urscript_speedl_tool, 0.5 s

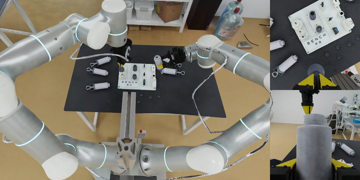R 175 787 652, -93 34 -14, -14 0 99, 43. L -62 721 582, 0 100 -2, 85 0 -52, 6. Camera 1034, 2 87 49, 100 -3 0

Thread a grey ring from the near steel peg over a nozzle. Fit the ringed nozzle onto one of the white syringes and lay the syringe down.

speedl(in_tool([0.032, 0.023, 0.094, 0.00, 0.47, 0.00]), a=5) # right
rq_move(170) # right
speedl(in_tool([0.100, 0.074, -0.073, 0.00, 0.01, 0.00]), a=5) # left
rq_move(255) # left
